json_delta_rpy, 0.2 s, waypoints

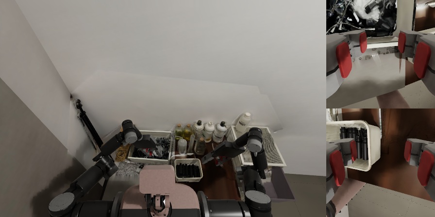R 355 -334 154, 4 37 -93, 0 -93 -37, 95. L 425 53 142, 5 -31 -95, -19 -94 30, 65. Camera -126 -27 1223, 69 2 -73, 0 -100 -2

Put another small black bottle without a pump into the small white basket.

{"right": {"position": {"x": -1.9, "y": -1.3, "z": -1.6}, "rotation": {"roll": -0.3, "pitch": 0.3, "yaw": 0.3}, "grip": 0.89}, "left": {"position": {"x": 39.6, "y": 54.4, "z": -4.1}, "rotation": {"roll": 5.5, "pitch": 0.0, "yaw": -0.6}, "grip": 0.67}}
